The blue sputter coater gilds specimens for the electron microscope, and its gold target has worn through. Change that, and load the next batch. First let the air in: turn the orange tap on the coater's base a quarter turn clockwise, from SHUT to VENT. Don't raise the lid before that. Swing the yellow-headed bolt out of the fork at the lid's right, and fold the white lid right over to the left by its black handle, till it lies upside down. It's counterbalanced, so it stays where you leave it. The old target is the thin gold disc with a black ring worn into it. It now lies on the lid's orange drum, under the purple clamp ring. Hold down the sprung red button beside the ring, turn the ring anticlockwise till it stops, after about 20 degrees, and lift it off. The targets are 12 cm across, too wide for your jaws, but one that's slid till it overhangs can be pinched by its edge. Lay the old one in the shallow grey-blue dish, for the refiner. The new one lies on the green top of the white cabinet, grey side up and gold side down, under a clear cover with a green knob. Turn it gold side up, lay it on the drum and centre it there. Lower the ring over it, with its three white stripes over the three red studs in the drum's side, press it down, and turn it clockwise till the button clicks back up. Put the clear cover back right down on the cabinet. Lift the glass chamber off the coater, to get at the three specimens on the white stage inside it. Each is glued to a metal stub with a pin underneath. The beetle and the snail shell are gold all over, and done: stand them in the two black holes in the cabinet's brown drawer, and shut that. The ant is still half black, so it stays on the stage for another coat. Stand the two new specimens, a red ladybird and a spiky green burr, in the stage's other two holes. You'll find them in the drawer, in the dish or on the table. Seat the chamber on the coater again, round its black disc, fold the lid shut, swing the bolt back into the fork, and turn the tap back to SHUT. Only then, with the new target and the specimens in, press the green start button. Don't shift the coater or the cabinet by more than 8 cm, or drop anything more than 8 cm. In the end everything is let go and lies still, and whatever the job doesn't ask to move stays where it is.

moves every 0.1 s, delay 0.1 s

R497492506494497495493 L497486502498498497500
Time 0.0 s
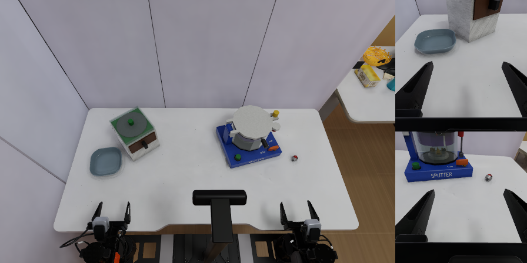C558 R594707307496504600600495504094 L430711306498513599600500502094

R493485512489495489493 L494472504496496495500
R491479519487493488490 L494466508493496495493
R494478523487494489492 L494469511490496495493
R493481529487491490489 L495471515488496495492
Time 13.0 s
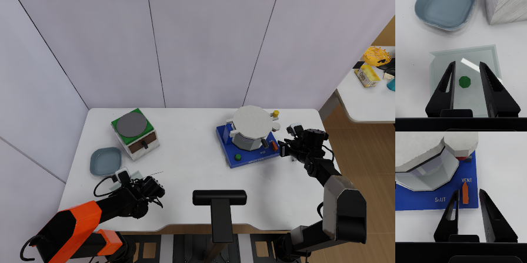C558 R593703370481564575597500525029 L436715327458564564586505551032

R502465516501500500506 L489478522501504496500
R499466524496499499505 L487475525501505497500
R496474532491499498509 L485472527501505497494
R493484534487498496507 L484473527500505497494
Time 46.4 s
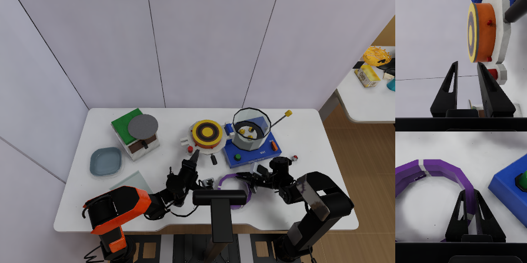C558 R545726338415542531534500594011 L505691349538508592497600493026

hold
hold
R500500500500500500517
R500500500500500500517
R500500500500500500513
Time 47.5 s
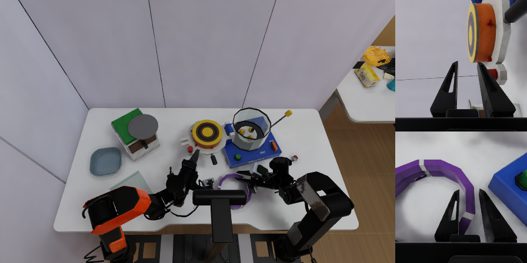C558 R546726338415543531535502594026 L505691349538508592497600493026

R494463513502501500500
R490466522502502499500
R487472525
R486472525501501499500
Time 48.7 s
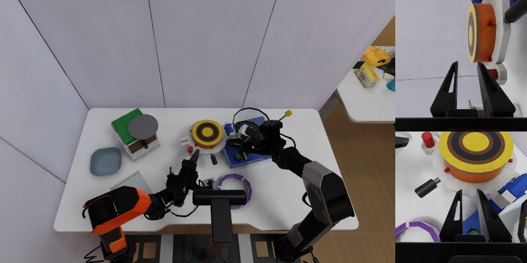C558 R533696362420548537542500591019 L505691349538508592497600493026

R483481529499503498492
R482485530500503498494
R481491531499503497494
R483496529499503497500
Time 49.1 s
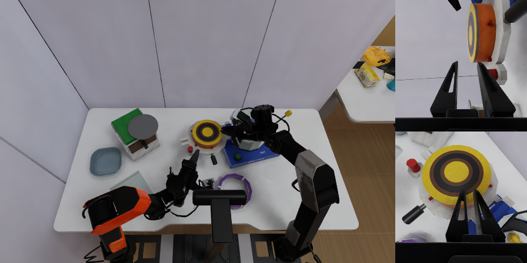C558 R527690374424551539546500589010 L505691349538508592497600493026

R487497520499502498500
R489498516499502499494
R490498515499502499494
R491497514500502499500
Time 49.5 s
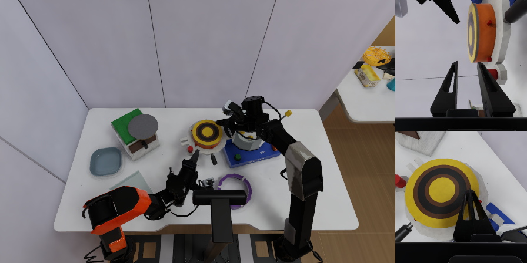C558 R523690382427555541550501587000 L505691349538508592497600493026

R492499511
R494499509500501499500
R495499506
R497502503
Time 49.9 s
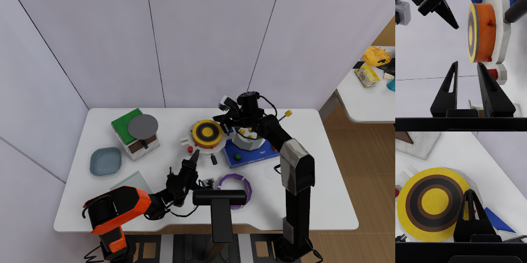C558 R520689386429556543551500586000 L505691349538508592497600493026

R498505500
R499507500
R499508499
R500505500
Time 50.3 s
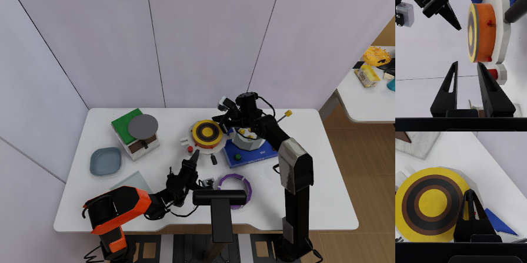C558 R520692387429556543551500586000 L505691349538508592497600493026

R500502499
hold
hold
hold
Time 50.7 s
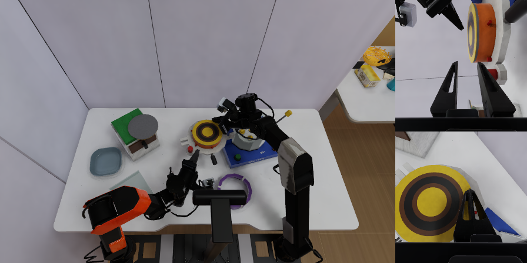C558 R520693387429556542551500586000 L505691349538508592497600493026

hold
R500502499
R500505498
R500506498
R499506498
R499505499
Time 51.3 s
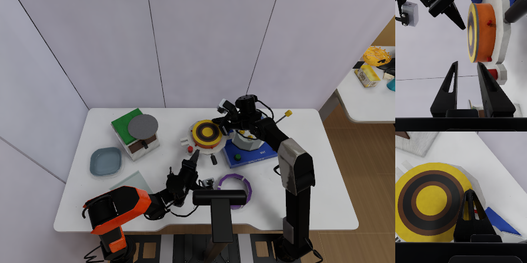C558 R520694386429556542551500586000 L505691349538508592497600493026

R499504499
R500504500
R500506500
R500507499
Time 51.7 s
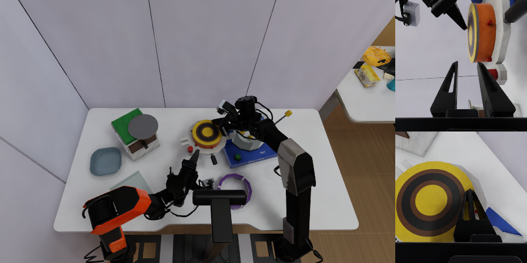C558 R520695386429556543551500586000 L505691349538508592497600493026

R500507499
R500506499
R500500500500500500500
hold
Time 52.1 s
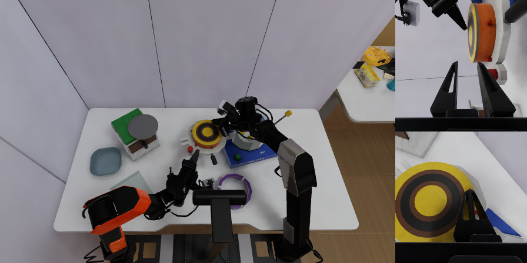C558 R519695386428554544551499586000 L505691349538508592497600493026

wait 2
R501498502
R502496503
R503497506
R505497510
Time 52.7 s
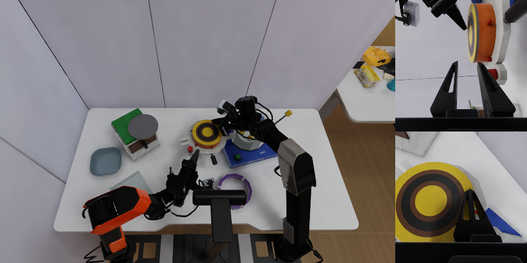C558 R519695386429555543551499586000 L505691349538508592497600493026

R506499512
R505500511
R503503506
R501504503
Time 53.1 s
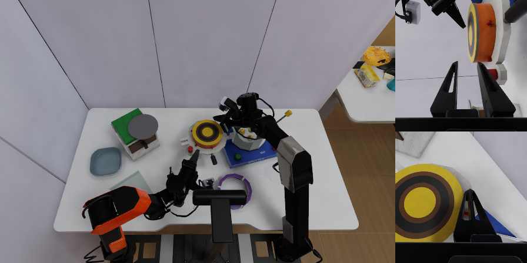C558 R521695390429555543552500586000 L505691349538508592497600493026

R499503498
R497502494
R496501491
R495498489
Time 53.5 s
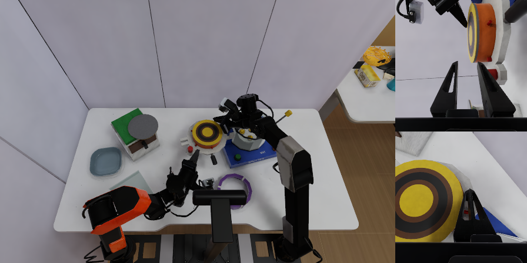C558 R521696390429556543552500585000 L505691349538508592497600493026

R494499487
R493501487
R493501487
R494501486
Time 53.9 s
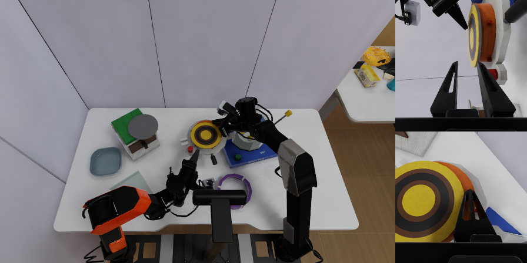C558 R519696385429555544552499585000 L505691349538508592497600493026

R494501486
R494501487
R496495492
R498489497
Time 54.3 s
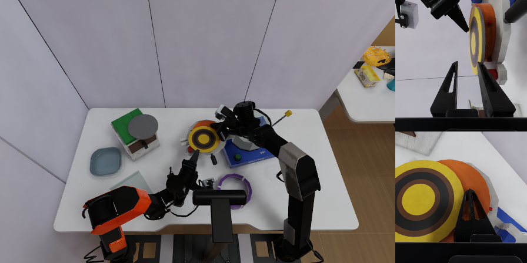C558 R518696381429555543552499586000 L505691349538508592497600493026

R500484500
R499482502
R499489502
R499495501
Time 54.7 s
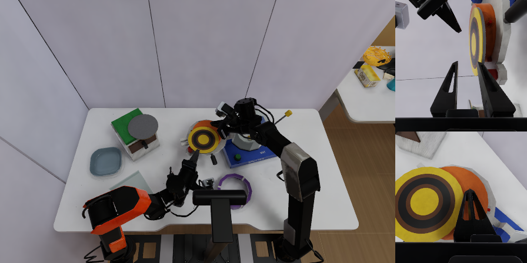C558 R518690380429555544552499586000 L505691349538508592497600493026

hold
hold
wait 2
R514500500498508500514 L498506501
R529500501496516499507 L496513502
